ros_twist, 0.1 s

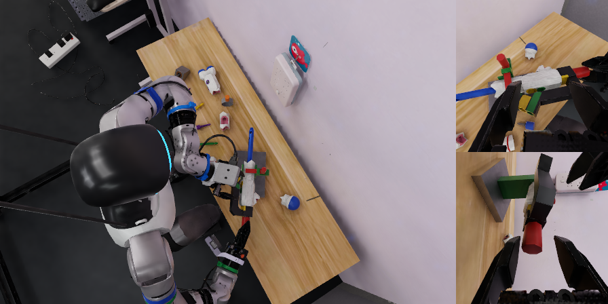R 215 -126 108, 65 76 -6, 7 2 100, 44. L 221 -21 175, 64 -43 -64, -57 -82 -1, 60. Camera 148 -161 1067, 8 26 -96, 95 -30 0

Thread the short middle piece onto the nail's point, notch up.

right_twist: {linear: {x: -0.002, y: 0.003, z: 0.001}, angular: {x: 0.00, y: 0.00, z: 0.00}}
right_gripper: {position: 0.044}
left_twist: {linear: {x: 0.000, y: 0.000, z: 0.000}, angular: {x: 0.00, y: 0.00, z: 0.00}}
left_gripper: {position: 0.060}
